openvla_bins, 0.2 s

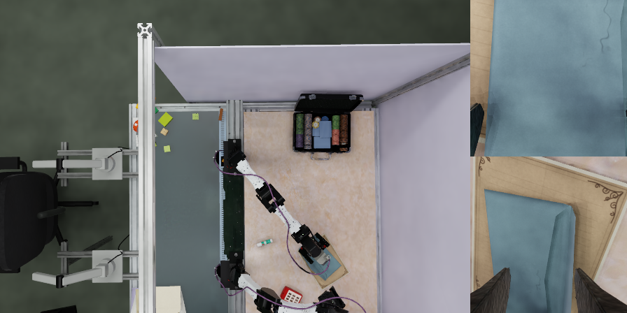R 479 677 1899, 49 1 87, -67 64 37, 40. L 425 488 2010, 56 53 63, -69 72 0, 89. Camera 2051, -1 -2 -100

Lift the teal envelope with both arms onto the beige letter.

128 128 128 128 128 128 114 127 127 94 115 140 127 255
